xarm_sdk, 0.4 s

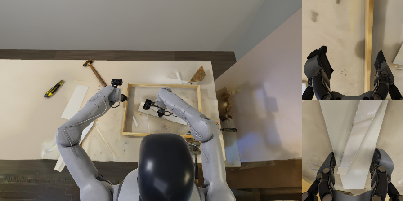R 515 -27 11, 1 2 -100, 96 -28 1, 72. L 591 261 66, 37 -2 -93, -6 -100 0, 87. Camera 40 21 1161, 44 2 -90, 3 -100 -1
right.set_servo_cartesian([515.0, -27.4, 10.8, 179.6, -1.1, 73.6])
right.set_gripper_position(507)
left.set_servo_cartesian([591.1, 260.7, 65.8, -179.8, -21.9, -3.6])
left.set_gripper_position(613)

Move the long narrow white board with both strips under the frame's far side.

right.set_servo_cartesian([515.1, -27.3, 12.1, 179.5, -1.2, 73.6])
right.set_gripper_position(216)
left.set_servo_cartesian([619.3, 234.5, 55.2, -179.9, -21.9, -2.7])
